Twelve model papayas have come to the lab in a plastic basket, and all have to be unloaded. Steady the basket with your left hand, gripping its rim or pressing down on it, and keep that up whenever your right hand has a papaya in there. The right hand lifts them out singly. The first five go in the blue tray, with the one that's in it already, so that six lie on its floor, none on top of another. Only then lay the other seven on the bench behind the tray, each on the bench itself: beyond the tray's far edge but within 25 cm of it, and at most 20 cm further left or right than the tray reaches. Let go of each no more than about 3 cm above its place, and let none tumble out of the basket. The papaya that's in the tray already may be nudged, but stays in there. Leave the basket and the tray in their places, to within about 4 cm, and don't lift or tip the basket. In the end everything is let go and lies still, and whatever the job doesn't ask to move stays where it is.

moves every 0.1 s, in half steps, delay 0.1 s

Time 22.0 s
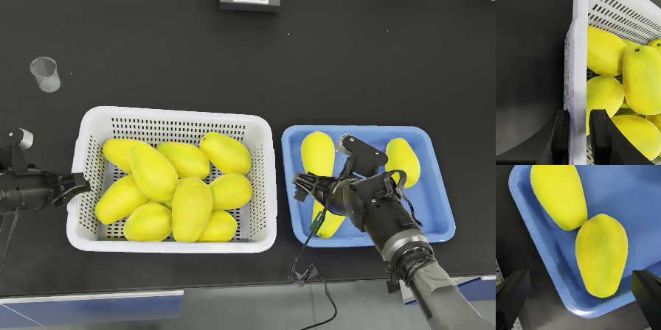C563 R557687328508593537595505468078 L453690327551576541583444501015

R359434477491470519500 L500510496
R357440475489470519500 L500510496
R353452475487472517505 L500510496
R349460473483474515505 L500510496
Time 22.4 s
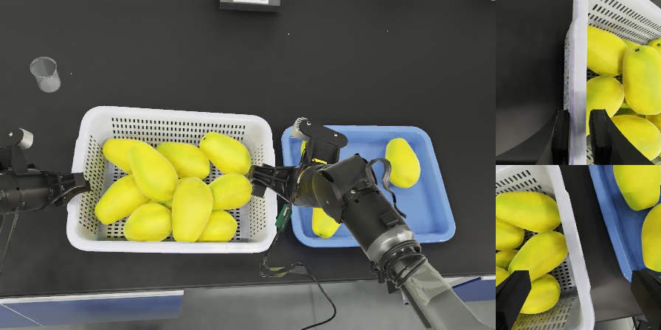C563 R534675325492594534598514485079 L453690327551576541583444501015

R355470473483476513500 L500510496
R359474473485478511500 L500510496
R387482477490480507500 L500510496
R413486479494484506500 L500508496
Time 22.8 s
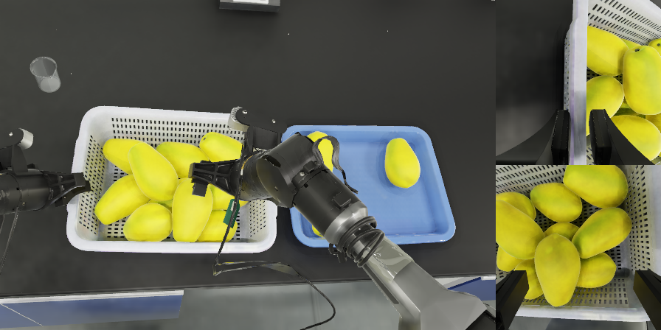C563 R511671323482595526598519498082 L453690327551576541583444501015

R451490483496490504500 L500510496
R477492489496496502500 L500510496
R491490491 L500510496
R493490492 L500510496
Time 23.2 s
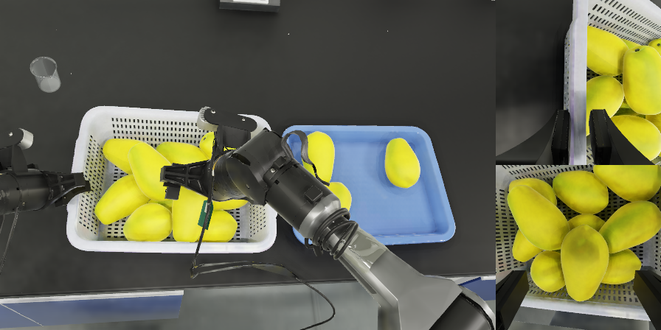C563 R503671321481595523598519503082 L453690327551576541583444501015

R493490492 L500510496
R493490492 L500510496
R494492494 L500510496
R496494496 L500510496
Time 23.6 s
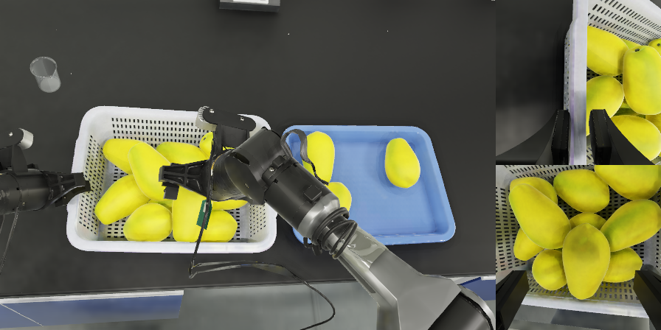C563 R503670321480595523598520503082 L453690327551576541583444501015

R498496496 L500510496
L500510496
L500510496
L500510496
L500508496
R493520512507502510500 L500510496
R485542523515506521500 L500510496
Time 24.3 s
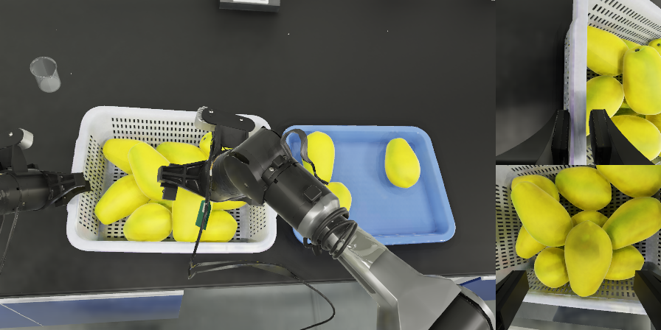C563 R502670320479595522598520503082 L453690327551576541583444501015

R491572523515508523500 L500510496
R499588520511508519500 L500510496
R495582516507504510500 L500510496
R489570517506500506500 L500508496
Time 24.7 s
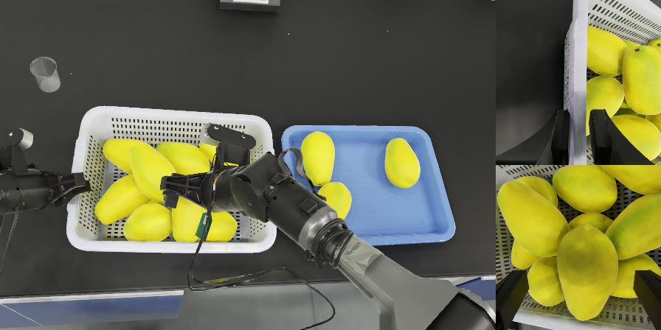C563 R501681321472592527596529500082 L453690327551576541583444501015

R485558515502498502500 L500508496
R487548511 L500510496
R492532505502498500466 L500510496
R494518504502498500466 L500510496
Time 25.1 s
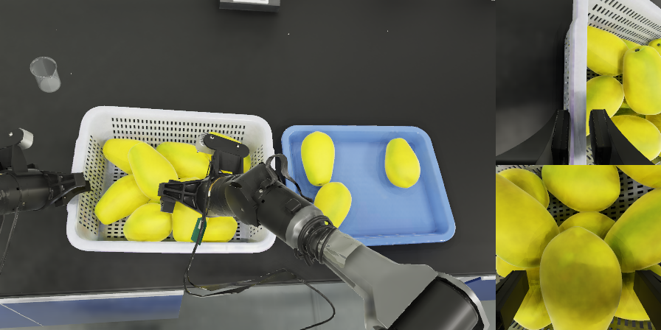C563 R500690323471592527595530500075 L453690327551576541583444501015

R498510504502498500481 L500510496
R500510504502500500484 L500510496
R500510504502500500484 L500510496
R500510504502500500484 L500508496
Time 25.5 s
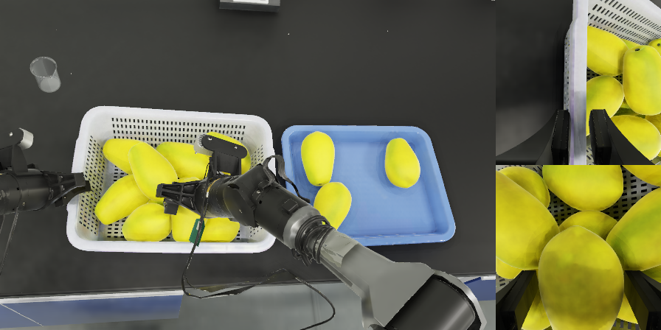C563 R499690323471592527595530501065 L453690327551576541582443501015

R508490498500500498490 L500508496
R514472493498500496490 L500510496
R529448492498496494490 L500508496
R539424492500494492490 L500508496
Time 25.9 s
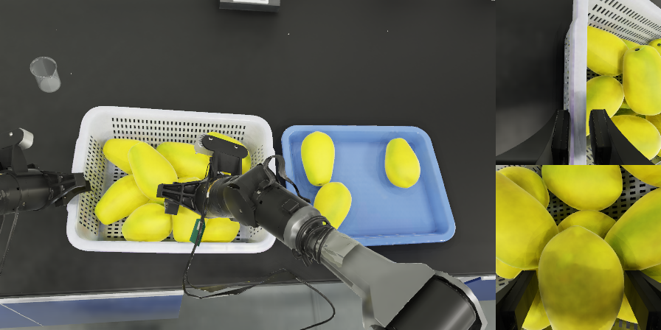C563 R500690322471592527596530501065 L453690327551575541582443501015

R568416506509494491490 L500508496
R593418522515496489490 L498508496
R594436530515502491490 L498508496
R582452529510506495490 L500508496
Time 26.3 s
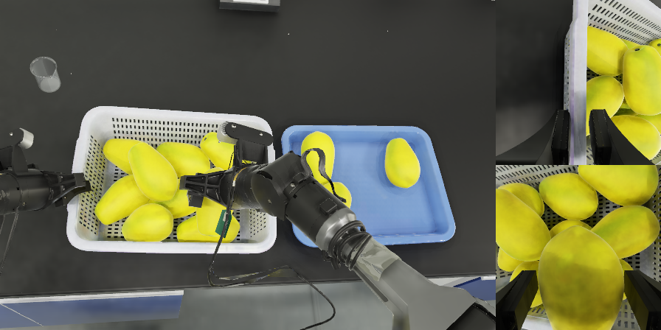C563 R511678324475592530597525503065 L453690327551575541582443501015

R549470517506504496490 L498508496
R525480510 L498508496
R510486503 L500508496
R506488502 L498508496
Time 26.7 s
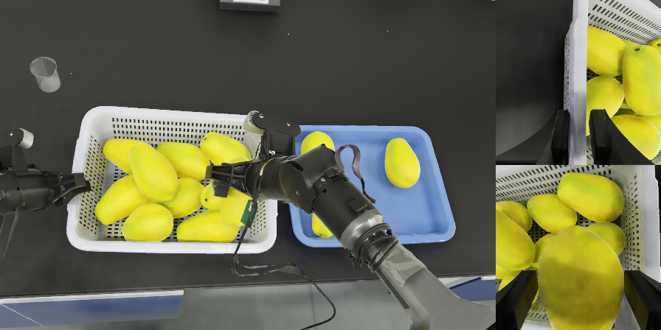C563 R518675326477592532597524502065 L453690327551575541583443501015

R504488502 L498508496
R504488502 L500508496
R504488504 L498508496
R504492502 L498508496
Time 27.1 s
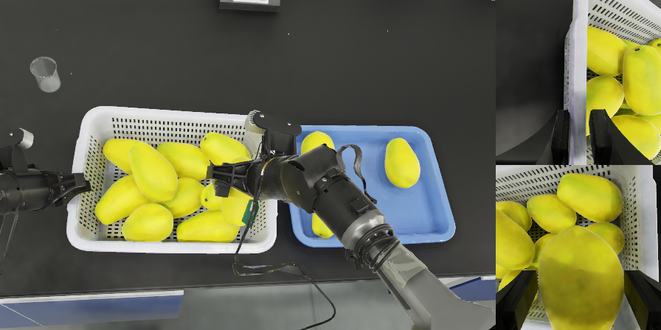C563 R518674326477592533597523502065 L453690327551575541583443501015

R502496502 L500508496
L498508496
L498508496
L498508496
R528504500500506498490 L498508496
R556508499498512496490 L498508496
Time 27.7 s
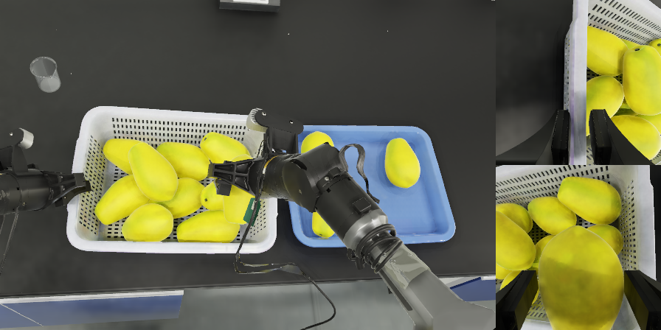C563 R520673327477591534597523502065 L453690327551575541583443501015

R604514502497520490490 L498508496
R638520505495522486490 L498508496
R658524508493524482490 L498508496
R664526508491526481490 L498508496
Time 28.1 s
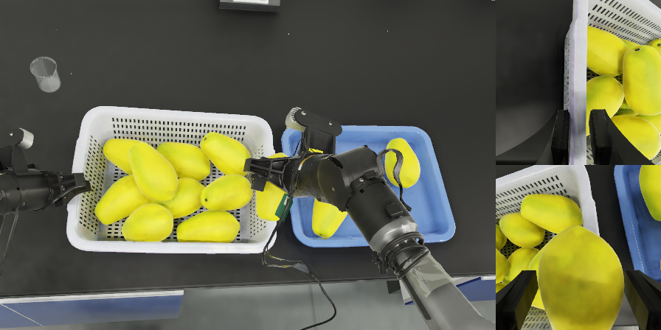C563 R536673329485592536598519491065 L453690327551575541583443501015

R666532508489526481490 L498508496
R666536508487528483490 L498508496
R664546506485526485490 L498508496
R662554506483524487490 L498508496
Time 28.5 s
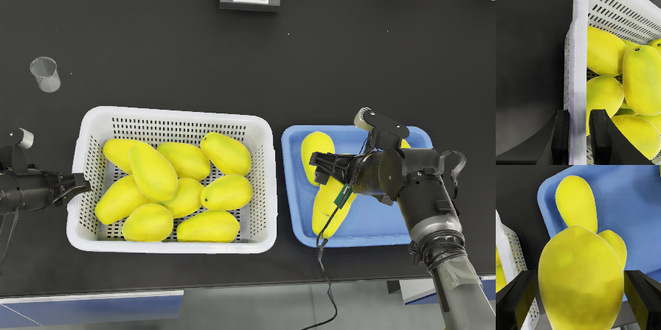C563 R568677332502594534596508472065 L453690327551575541583443501015

R660560510483520489490 L498508496
R659560516485518491490 L498508496
R651564517488516493490 L498508496
R643568515490514493490 L498508496
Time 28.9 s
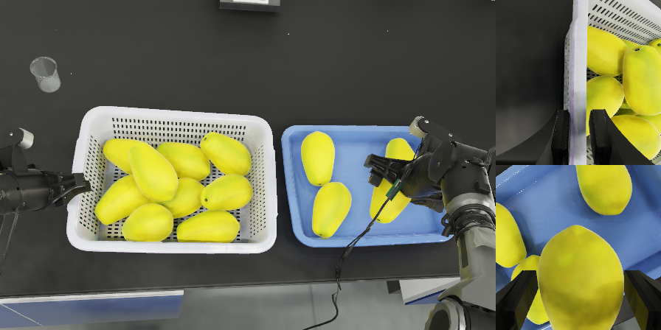C563 R592685334510596525592501460065 L453690327551575541583443501015

R615570513492514496490 L498508496
R591570512496514498490 L498508496
R554566507498510500490 L498508496
R526562502 L498508496
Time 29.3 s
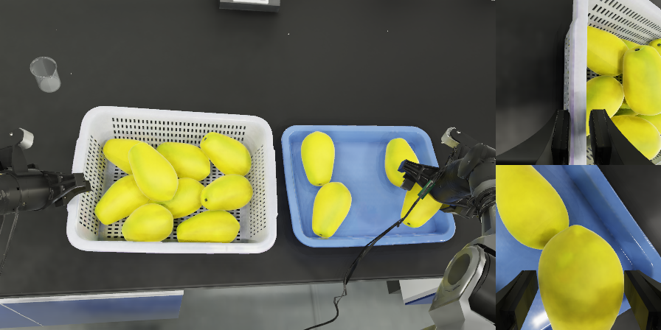C563 R612698336513597520588498452065 L453690327551575541583443501015

R506548498498500502490 L498508496
R496542494 L498508496
R493528492496500502514 L498508496
R491518491498500502513 L498508496
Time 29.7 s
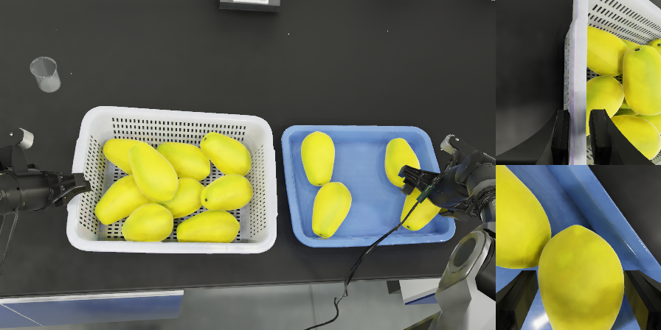C563 R614704337514597520588498452067 L453690327551575541583443501015

R491510491498502502509 L498508496
R491510491 L498508496
R491508491 L498508496
R491508491 L498508496
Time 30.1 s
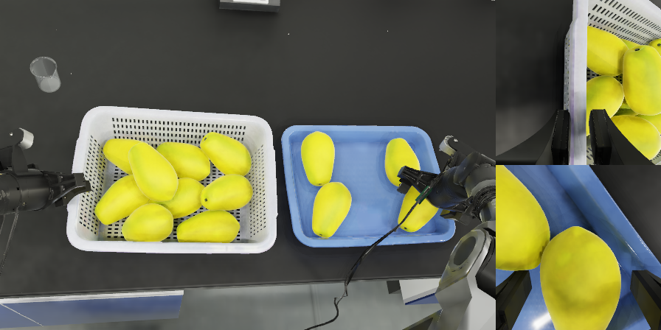C563 R614704337514597520587498452077 L453690327551575541583443501015

R489486485496500504500 L498508496
R487460483494500504500 L498508496
R467426480496496502500 L498508496
R451400483502492500500 L498508496
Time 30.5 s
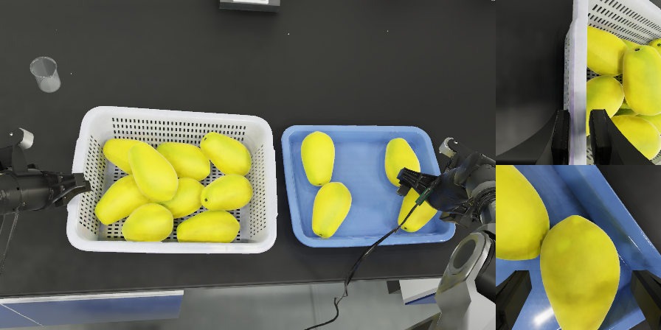C563 R612701334512598517587498451077 L453690327551575541583443501015

R421382485508482497505 L498508496
R401376486512476497505 L498508496
R387380487512472497516 L498508496
R383390485512470499514 L498508496
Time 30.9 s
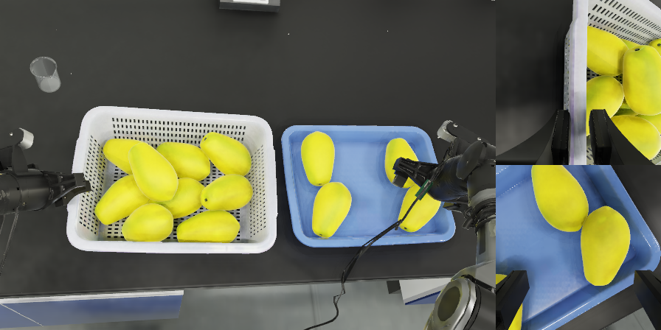C563 R601683333514596525592497461085 L453690327551575541583443501015

R402414492510474499507 L498508496
R424432501508478500500 L498508496
R456462505504488502500 L498508496
R480482503502494502500 L498508496
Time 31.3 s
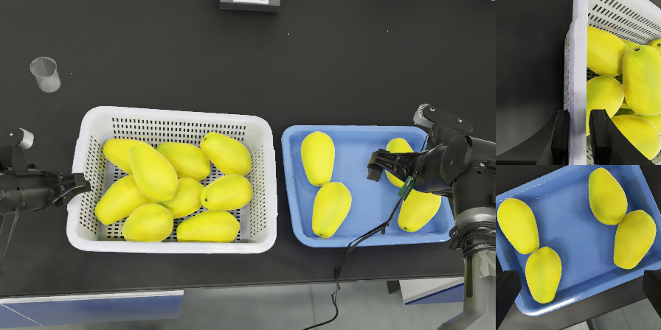C563 R585668331511594533597497476096 L453690327551575541583443501015

R492494503 L498508496
R494498504 L498508496
R494498504 L498508496
R496498504 L498508496
R496498504 L498508496
R498500504 L498508496
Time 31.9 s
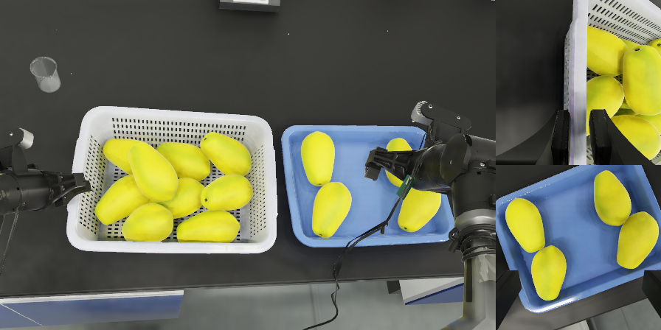C563 R584667331510594534597498476096 L453690327551575541583443501015

L498508496
L498508496
L498508496
L498508496
L498508496
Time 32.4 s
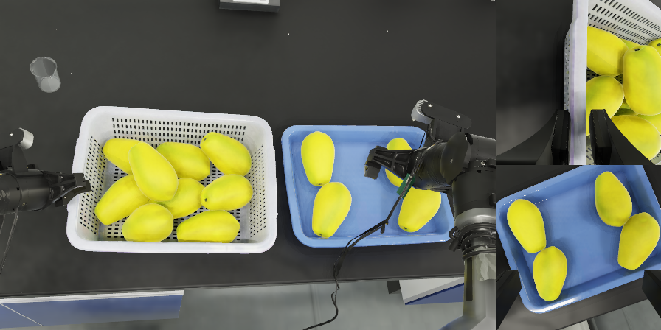C563 R584667332510594534597498476096 L453690327551575541583443501015

L498508496
L498508496
R478502501500492500500 L498508496
R454504501500484500500 L498508496
R414504503502470500500 L498508496
R384506503504462500500 L498508496
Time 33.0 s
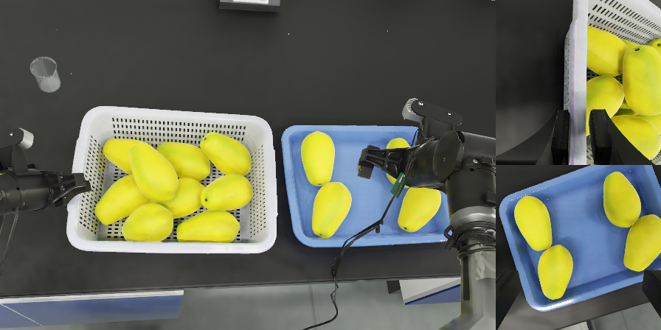C563 R580667332508594534598498483096 L453690327551575541583443501015

R362506501506456500500 L498508496
R351506505510454501500 L498508496
R349504505510456503500 L498508496
R349504507510458505500 L498508496
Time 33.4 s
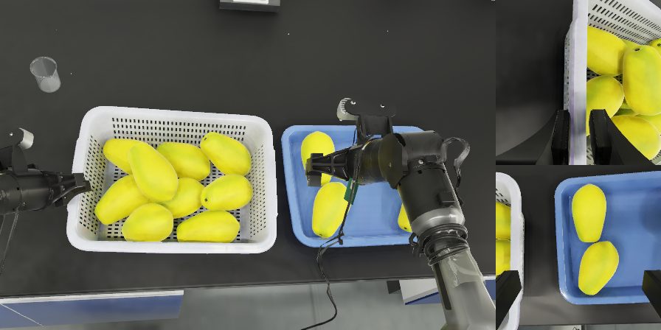C563 R556668333498593536599498510096 L453690327551575541583443501015

R349506507508460504494 L498508496
R347502511510462505494 L498508496
R345498512510466507491 L498508496
R345498512510468507494 L498508496
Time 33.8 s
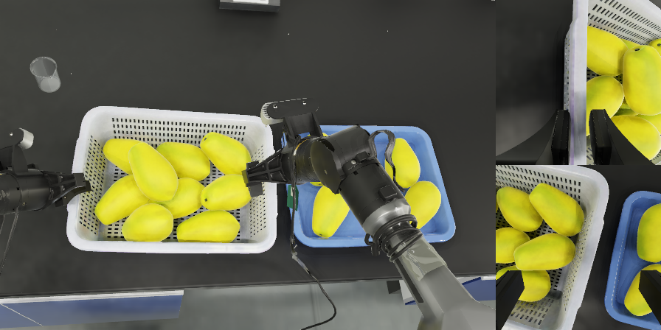C563 R530670332488592536593499535089 L453690327551575541583443501015

R347496513510470507495 L498508496
R347494511512474507500 L498508496
R353492509512476507500 L498508496
R359490507510478507500 L498508496
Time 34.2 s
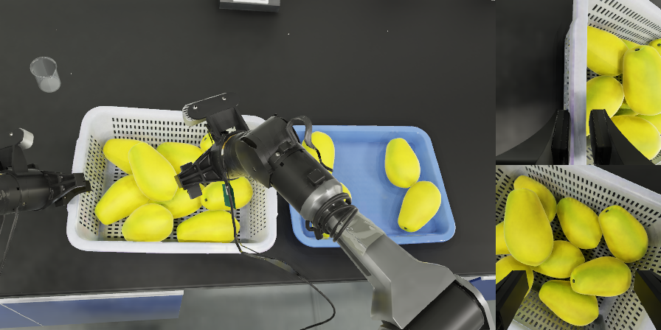C563 R501673332479592534584500554083 L453690327551575541583443501015

R389488507510484507500 L498508496
R418488505508488504500 L498508496
R458484503508494504500 L498508496
R486478505508498504500 L498508496
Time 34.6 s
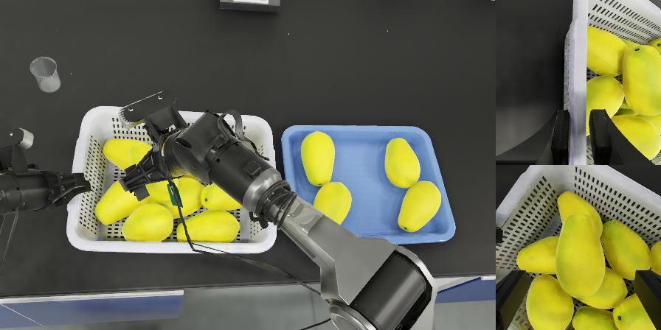C563 R485675333475591532579500562083 L453690327551575541583443501015

R502474506506502504500 L498508496
R504472506508502504500 L498508496
R504472506508502504500 L498508496
R504474506508502504500 L498508496
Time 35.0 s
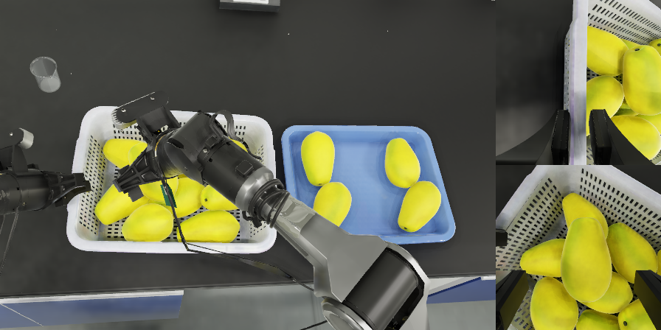C563 R484675333475591532579500562083 L453690327551575541583443501015

R504474504506502504500 L498508496
R502478504506500504500 L498508496
R502486502 L498508496
R502494504 L498508496
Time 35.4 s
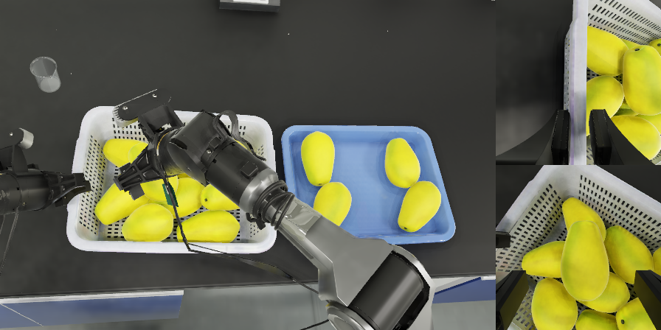C563 R485673333474590534579500561083 L453690327551575541582443501015

L498508496
L498508496
L498508496
L498508496
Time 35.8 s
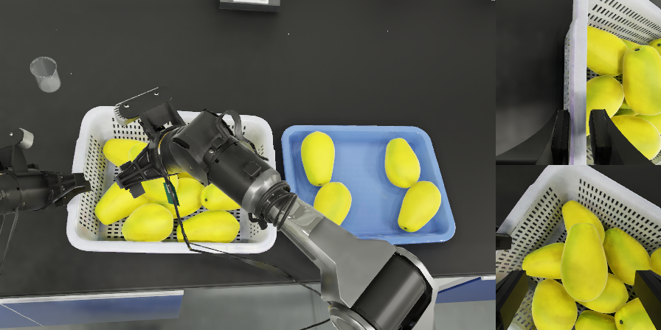C563 R485672333473590535579500561083 L453690327551575541582443501015

L498508496
L498508496
L498508496
L498508496
L498508496
L498508496
R494528504500500502500 L498508496
R490554507500500506500 L498508496
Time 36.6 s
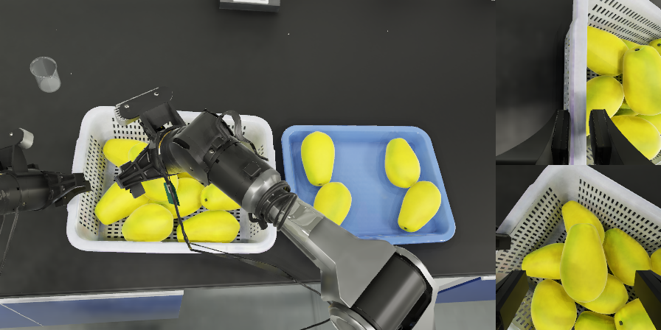C563 R485672333473590535579500562083 L453690327551575541582443501015

R489582509498500506500 L498508496
R491600511494502502500 L498508496
R491592509494502500500 L498508496
R490578507 L498508496
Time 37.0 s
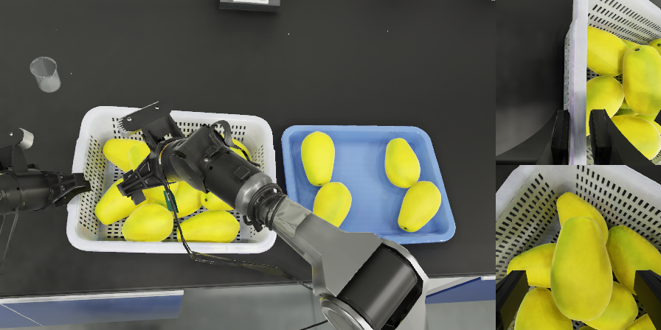C563 R484687335472590534579501561083 L453690327551575541582443501015

R490558503496500502500 L498508496
R492544502496500502500 L498508496
R494526498496500500466 L498508496
R496514498496502500466 L498508496
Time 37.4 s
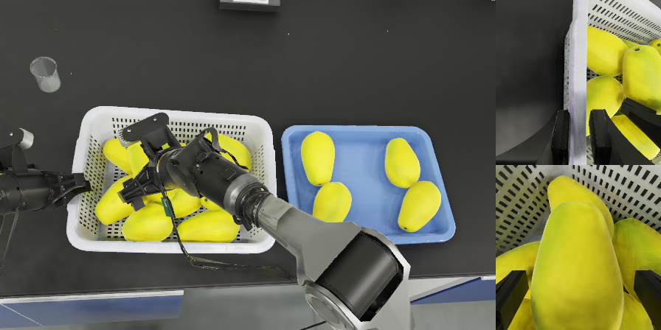C563 R483694336472590533579501562075 L453690327551575541582443501015

R496506498498502500481 L498508496
R496504498498502502483 L498508496
R496506498498502502483 L498508496
R496504498498502500483 L498508496
R502486492496502500490 L498508496
R507466488494502498490 L498508496
R517440485494500496490 L498508496
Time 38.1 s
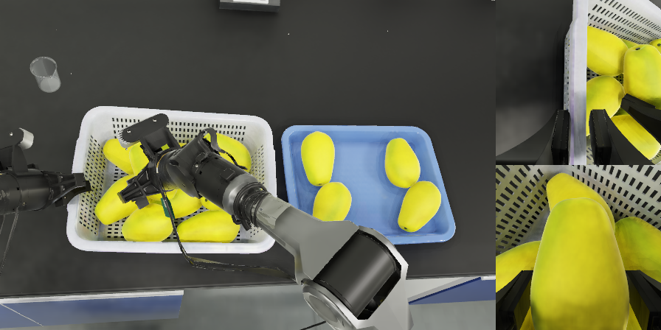C563 R484695335473591532579502561066 L453690327551575541582443501015

R525416486 L498508496
R558406498502506500490 L498508496
R590410506504512502490 L498508496
R596434510502514500490 L498508496
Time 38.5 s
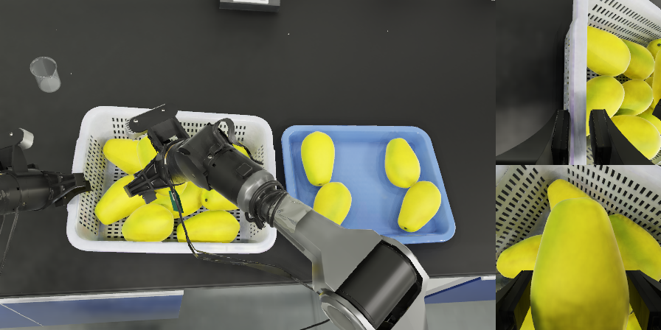C563 R489684335474591533580501560066 L453690327551575541582443501015

R588458507500514500490 L498508496
R552480501498508498490 L498508496
R524492495 L498508496
R508498493 L498508496
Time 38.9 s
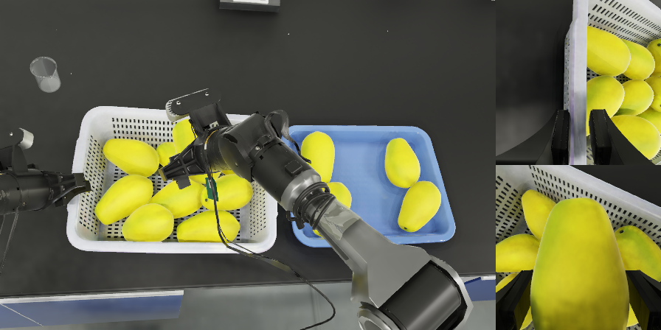C563 R501676337476590537585501553066 L453690327551575541582443501015

R506500492 L498508496
R504500492 L498508496
R504500494 L498508496
R502500496 L498508496
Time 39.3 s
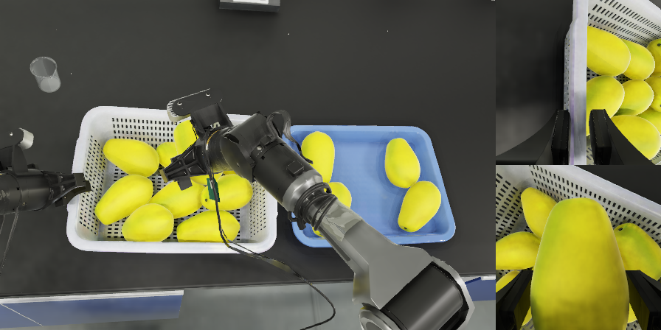C563 R501676337476590536585501553066 L453690327551575541582443501015

L498508496
L498508496
L498508496
L498508496
R526502504500504498490 L498508496
R554504507498508496490 L498508496
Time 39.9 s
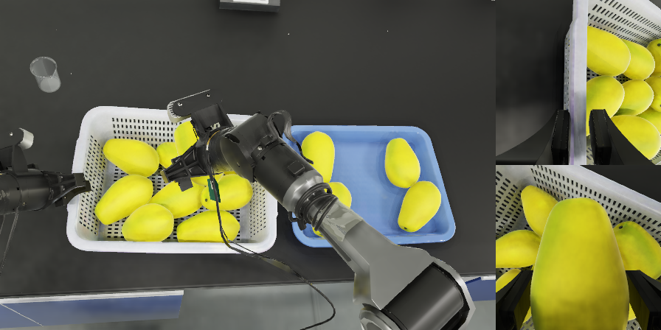C563 R502676336477591535585501553066 L453690327551575541582443501015

R597504520497506490490 L498508496
R627504528495500486490 L498508496
R648506535495496482490 L498508496
R654510538493494482490 L498508496
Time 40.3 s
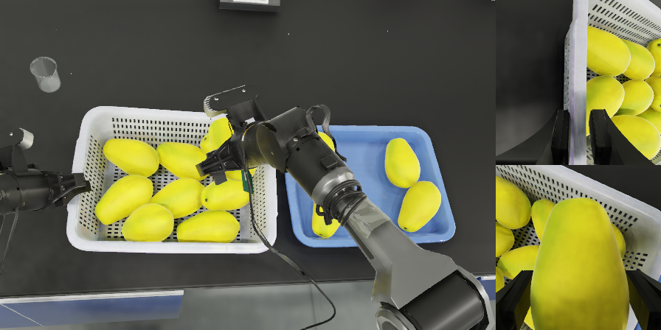C563 R519676340483592535586497551066 L453690327551575541582443501015

R656514538491492483490 L498508496
R656520538491492483490 L498508496
R654528540489490485490 L498508496
R650536543489490487490 L498508496
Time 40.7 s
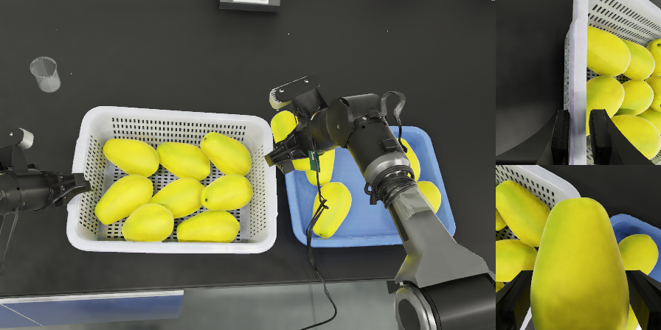C563 R549678348491595531584490554066 L453690327551575541582443501015

R648546543489488491490 L498508496
R646556543488486493490 L498508496
R632572540490486495490 L498508496
R618586537492488498490 L498508496
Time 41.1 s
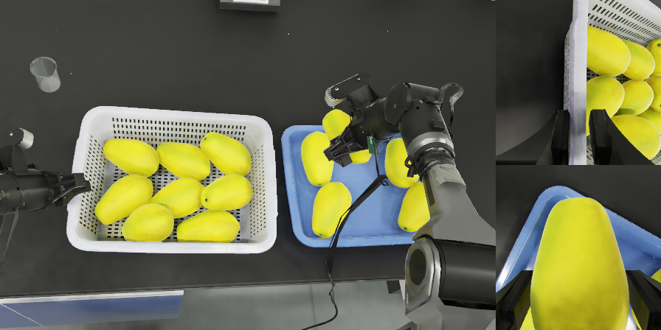C563 R572685354495596526581489558066 L453690327551575541582443501015

R582592529494492500490 L498508496
R553592523 L498508496
R519578515 L498508496
R502566506498500502490 L498508496
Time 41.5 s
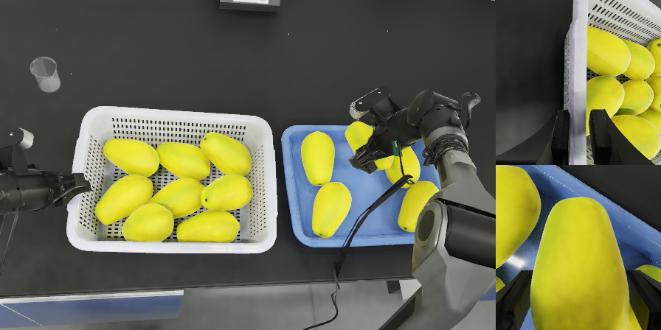C563 R587699359495597523578489562066 L453690327551575541582443501015

R492552500 L498508496
R490542495496500504490 L498508496
R490526495496500504514 L498508496
R490514495496500504512 L498508496
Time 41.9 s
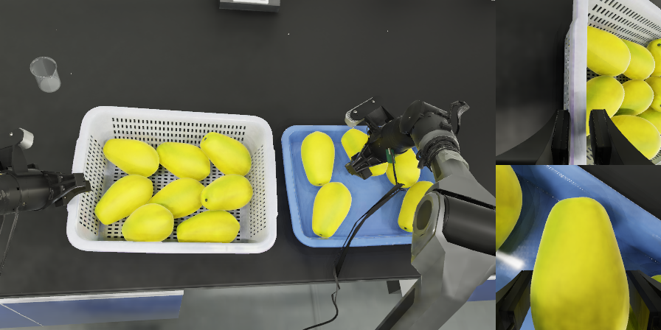C563 R588707359495597523578490562068 L453690327551575541582443501015

R490508495498500504508 L498508496
R490506495 L498508496
R490506495 L498508496
R490506493 L498508496
